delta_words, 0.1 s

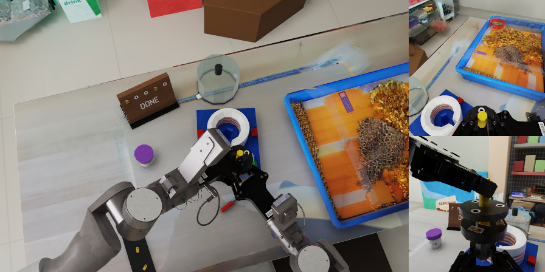R 72 839 248, -59 -1 81, 81 0 59, 20. L 75 745 247, 73 44 52, 59 -2 -81, 13. Camera 985, 0 93 36, 100 0 0

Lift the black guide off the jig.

R right 2 down 1 away 1 tipaway 0 close 20 L left 9 up 44 near 5 tipaway 1 close 13
